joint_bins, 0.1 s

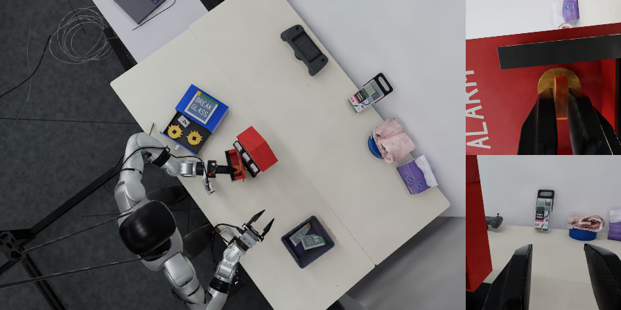R joints 3 -54 9 -33 44 -7 -20, 314 -176 201, 97 20 15, 20 -98 1, 34. L joints -58 57 -87 -24 27 38 26, 323 19 137, 77 -63 -2, 5 8 -100, 7. Camera 229 -99 1504, 9 12 -99, 80 -60 0

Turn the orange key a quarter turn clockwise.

128 128 128 128 128 128 128 104 127 130 127 131 128 120 130 0
